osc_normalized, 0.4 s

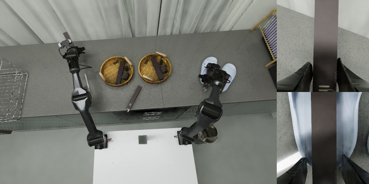R 353 -474 39, 22 -10 -97, -40 -92 0, 42. L 616 446 129, 70 30 -65, 40 -92 1, 27. Camera -43 -8 1017, 33 2 -94, -5 -100 -3

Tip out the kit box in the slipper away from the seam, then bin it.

[0.000, 0.001, -0.002, 0.000, 0.000, 0.000, 0.35, 0.000, 0.000, 0.000, 0.000, 0.000, 0.000, 0.49]
